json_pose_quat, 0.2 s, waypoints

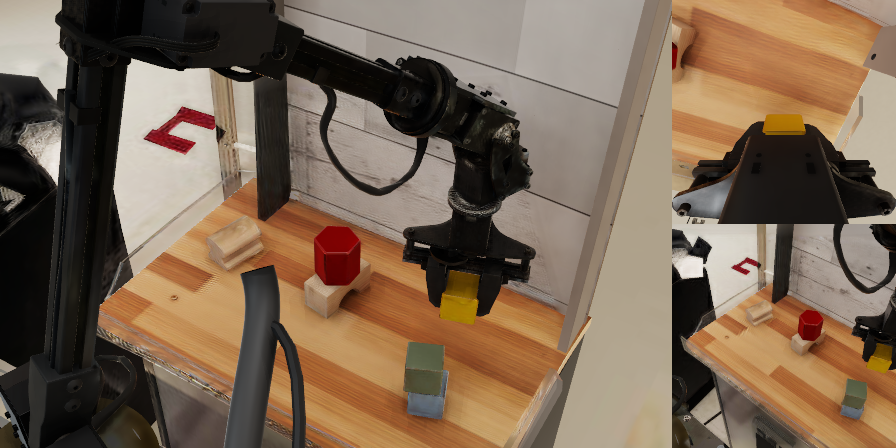R 303 -118 93, 1 0 -100, 31 -95 0, 29. Camera -167 -293 585, 64 40 -65, 53 -85 0
{"arm": {"position": [0.303, -0.118, 0.093], "rotation": [0.002, -0.988, -0.155, -0.003], "gripper": 0.029}}

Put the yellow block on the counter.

{"arm": {"position": [0.325, -0.114, 0.065], "rotation": [0.005, -0.989, -0.149, -0.001], "gripper": 0.018}}
